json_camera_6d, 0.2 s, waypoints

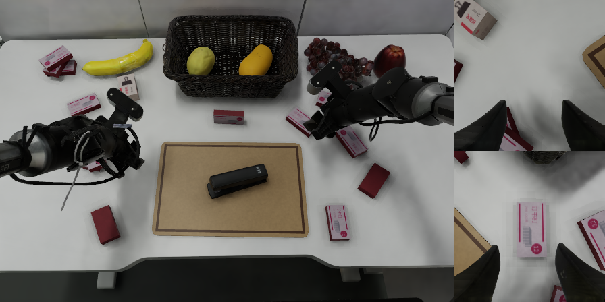R 190 -70 746, -35 9 93, 69 -64 32, 52. L -213 -20 723, 3 -4 100, 80 61 0, 49. Camera 699, -1 -45 -89
{"right": {"position": [0.190, -0.070, 0.746], "rotation": [-0.630, -0.759, -0.165, 0.693, -0.645, 0.323], "gripper": 0.052}, "left": {"position": [-0.213, -0.020, 0.723], "rotation": [0.605, -0.795, -0.049, 0.796, 0.605, 0.003], "gripper": 0.049}}

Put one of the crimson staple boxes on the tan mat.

{"right": {"position": [0.194, -0.076, 0.740], "rotation": [-0.608, -0.776, -0.168, 0.713, -0.626, 0.316], "gripper": 0.052}, "left": {"position": [-0.277, -0.020, 0.697], "rotation": [-0.385, -0.879, 0.281, 0.922, -0.351, 0.165], "gripper": 0.050}}
